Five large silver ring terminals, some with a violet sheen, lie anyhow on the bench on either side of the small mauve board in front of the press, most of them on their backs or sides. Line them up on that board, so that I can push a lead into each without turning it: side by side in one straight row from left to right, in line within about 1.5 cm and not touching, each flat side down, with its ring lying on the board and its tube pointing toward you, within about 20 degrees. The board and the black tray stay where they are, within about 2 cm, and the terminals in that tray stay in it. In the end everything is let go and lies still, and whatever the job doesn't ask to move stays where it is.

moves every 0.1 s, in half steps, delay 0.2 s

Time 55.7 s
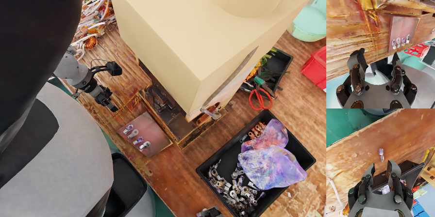C571 R538732233483594529466467588033e529615164 L452723325544587477552455428070e371615370

R496516509502500501494
R497510508
R497506508
R498504506
R498504503
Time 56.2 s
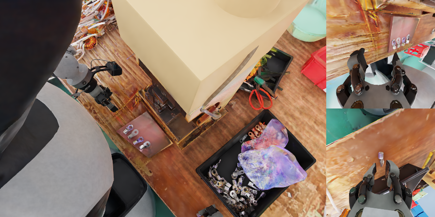C571 R537736234482594529465467588025e528621164 L452723325544587477552455428070e371615370

R499502502499500502487
R501500503500500500487
R502498504500500500480
R498498503500500500486
hold
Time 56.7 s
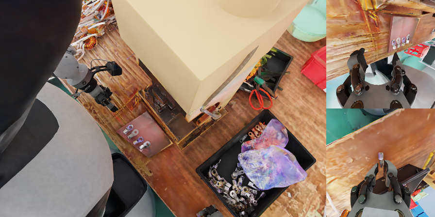C571 R537737234482594529465467588009e528622164 L452723325544587477552455428070e371615370

hold
R500496500
R500490500
R501478498
R503468499
